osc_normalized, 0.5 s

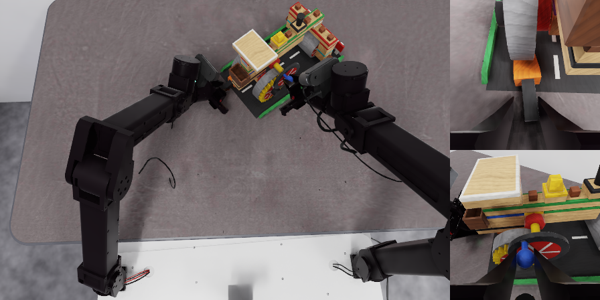R 442 -145 138, 72 46 -52, 54 -84 0, 19. L 500 17 13, 44 -62 -64, -82 -58 0, 26. Camera 76 32 765, 30 -1 -95, -5 -100 0

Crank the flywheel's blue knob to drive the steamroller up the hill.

[-0.002, 0.003, -0.002, -0.010, -0.002, 0.003, 0.13, 0.000, 0.006, -0.003, 0.005, 0.002, 0.001, 0.20]
